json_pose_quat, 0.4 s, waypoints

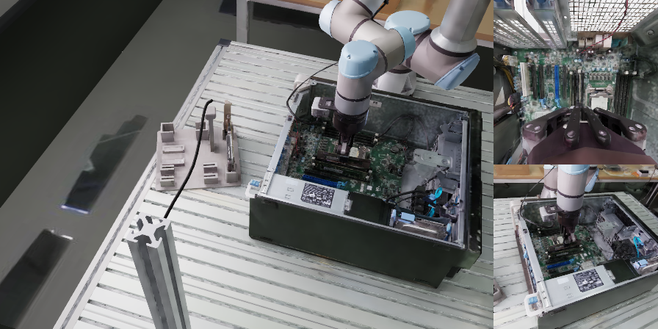R 389 -78 74, 0 6 -100, -100 -1 0, 2. Camera 1239 -78 998, -62 -19 -76, -30 95 1
{"arm": {"position": [0.389, -0.078, 0.074], "rotation": [0.019, -0.712, 0.702, 0.021], "gripper": 0.002}}

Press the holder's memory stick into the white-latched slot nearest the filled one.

{"arm": {"position": [0.389, -0.078, 0.067], "rotation": [0.020, -0.712, 0.702, 0.022], "gripper": 0.000}}
